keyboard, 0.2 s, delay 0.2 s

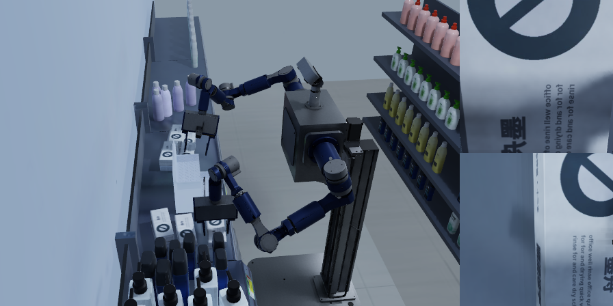R -152 1155 1709, -18 95 -26, -98 -18 2, 86. L -52 1208 1257, -1 99 17, 99 -1 10, 79. Camera 1227, 0 56 83, 100 0 0

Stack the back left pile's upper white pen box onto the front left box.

R> a16 r8 w5 l4 L> a21 r34 s7 q1 j1
